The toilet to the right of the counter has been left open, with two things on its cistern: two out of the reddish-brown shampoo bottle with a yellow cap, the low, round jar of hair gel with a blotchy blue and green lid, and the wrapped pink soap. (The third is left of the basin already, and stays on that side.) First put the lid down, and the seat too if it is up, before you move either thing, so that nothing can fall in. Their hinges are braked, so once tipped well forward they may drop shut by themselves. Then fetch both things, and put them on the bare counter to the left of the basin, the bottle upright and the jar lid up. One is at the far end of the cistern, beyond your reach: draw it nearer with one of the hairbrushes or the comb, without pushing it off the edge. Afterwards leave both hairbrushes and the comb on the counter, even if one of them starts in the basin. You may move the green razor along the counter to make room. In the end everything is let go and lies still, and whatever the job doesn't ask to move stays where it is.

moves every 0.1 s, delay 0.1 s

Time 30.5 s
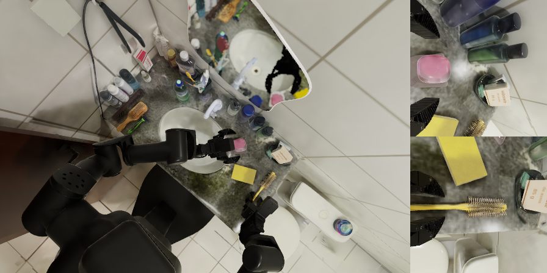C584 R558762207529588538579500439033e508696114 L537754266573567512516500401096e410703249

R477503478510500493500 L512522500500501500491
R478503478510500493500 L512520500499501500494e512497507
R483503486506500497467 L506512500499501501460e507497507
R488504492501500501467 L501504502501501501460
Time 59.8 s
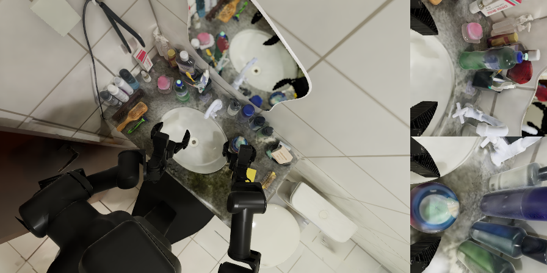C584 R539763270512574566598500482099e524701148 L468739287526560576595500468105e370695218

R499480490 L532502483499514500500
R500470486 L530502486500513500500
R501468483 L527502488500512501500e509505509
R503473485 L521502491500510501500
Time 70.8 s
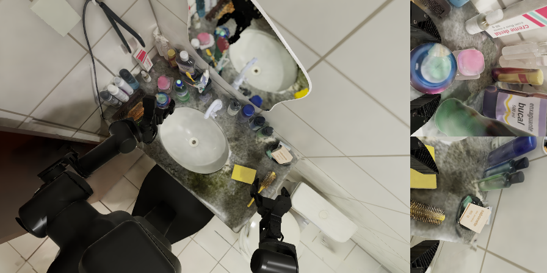C584 R568740228523571567595500468105e525689111 L447762324514567573598500481089e372697229

hold
hold
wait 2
L499492496
L499484492
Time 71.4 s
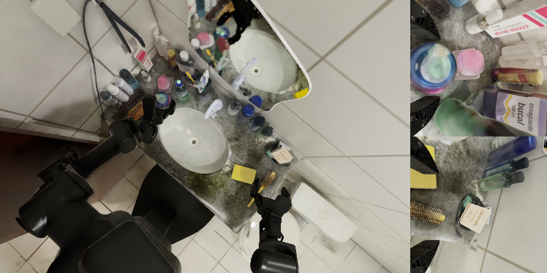C584 R568740228523571567595500468105e525689111 L447762324514567573598500481093e372697229

L497472486
L496465481501499500500
L498463475503497500506
L500466469503495500506
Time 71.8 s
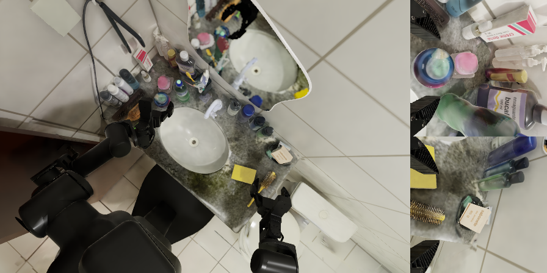C584 R568740228523571567595500468105e525689111 L446750318513566574599500483093e368695225

L502469465503494499512
L503470464504494499509
L503484477502497499506
L503497490
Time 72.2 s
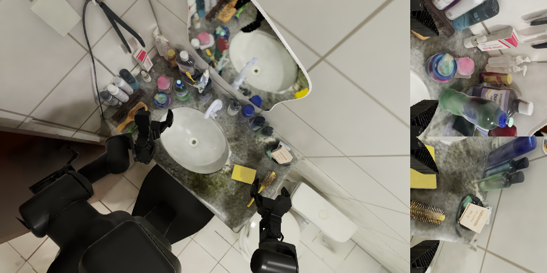C584 R568740228523571567595500468105e525689111 L446737306507561579600500491103e367694217

hold
hold
hold
hold
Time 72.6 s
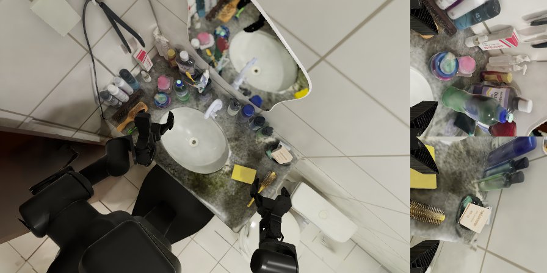C584 R568740228523571567595500468105e525689111 L447737305507561579600500491105e367694216

hold
hold
hold
hold
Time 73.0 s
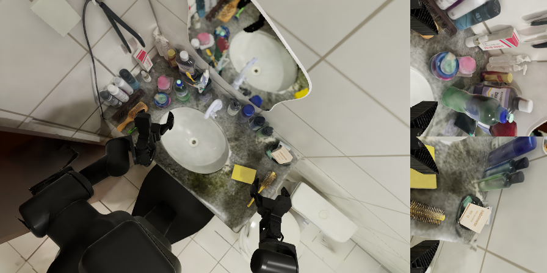C584 R568740228523571567595500468105e525689111 L446737305507561579600500491105e367693216

hold
hold
hold
hold
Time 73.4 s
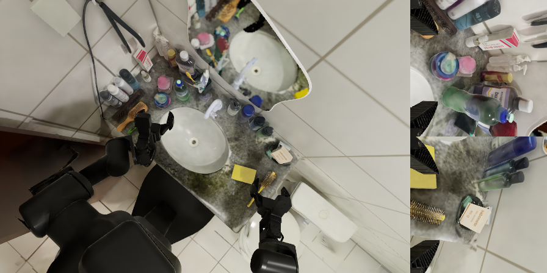C584 R568740228523571567595500468105e525689111 L446737305507561579600500491105e367693216

done
